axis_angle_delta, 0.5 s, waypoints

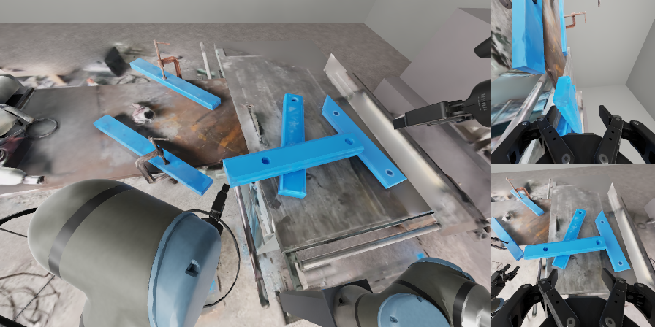R 371 -434 437, 50 2 -87, 1 -100 -1, 88. L 409 -29 125, 88 -46 -10, 4 -14 99, 88. Camera 149 7 705, 52 -18 -84, -19 -98 9

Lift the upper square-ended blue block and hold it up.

left position: 0.9 -0.9 -5.3; rotation: -0.91 -0.27 0.31 8.7
